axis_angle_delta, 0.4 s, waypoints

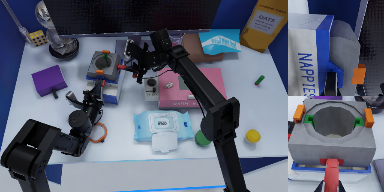R 509 40 139, 18 79 -59, 98 -22 2, 16. L 444 149 115, 97 -25 1, 0 6 100, 11. Camera 7 20 851, 46 -5 -89, -6 -100 2

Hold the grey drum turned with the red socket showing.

right position: 0.3 0.0 -1.2; rotation: -0.45 0.89 -0.08 1.0; gripper: 0.0
left gripper: 0.0
